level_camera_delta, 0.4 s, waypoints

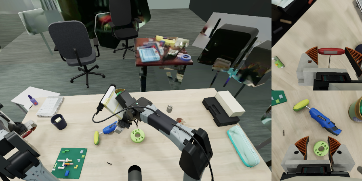R -89 652 393, -41 88 24, 33 -10 94, 60. L -653 730 356, -19 95 24, 65 -6 76, 84. Camera 831, -1 71 70, 100 1 0

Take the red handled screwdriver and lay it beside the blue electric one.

R478488495511502515499 L561445520506491507459
